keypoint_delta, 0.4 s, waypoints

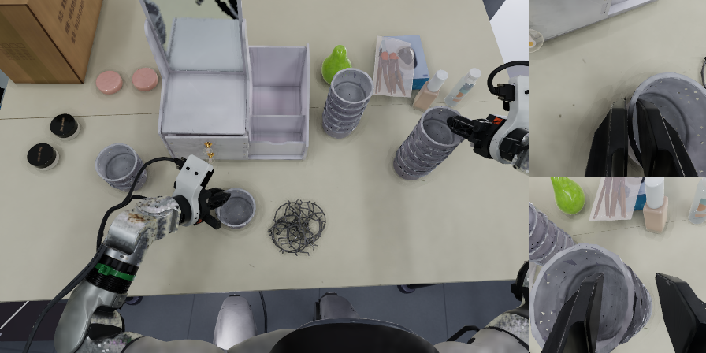R 331 534 307, -23 66 71, 96 28 5, 37. L -77 662 223, 59 66 47, 77 -29 -56, 7. Camera 694, 0 93 37, 100 0 0

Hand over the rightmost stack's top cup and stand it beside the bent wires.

R497502501494496500503500502 L500500500495502504506498497
